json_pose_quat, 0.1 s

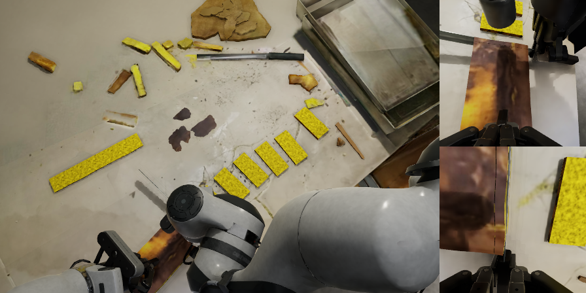R 259 54 30, -21 -1 -98, 23 -97 -4, 17. L 314 205 75, -14 -53 -84, -95 -16 26, 1. Camera 233 58 943, 24 -19 -95, -61 -79 0
{"right": {"position": [0.259, 0.054, 0.030], "rotation": [0.009, -0.987, -0.116, 0.107], "gripper": 0.017}, "left": {"position": [0.314, 0.205, 0.075], "rotation": [0.264, 0.752, -0.593, 0.112], "gripper": 0.001}}

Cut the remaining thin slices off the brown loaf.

{"right": {"position": [0.252, 0.067, 0.036], "rotation": [-0.003, -0.987, -0.114, 0.109], "gripper": 0.000}, "left": {"position": [0.316, 0.219, 0.078], "rotation": [0.259, 0.748, -0.601, 0.112], "gripper": 0.000}}
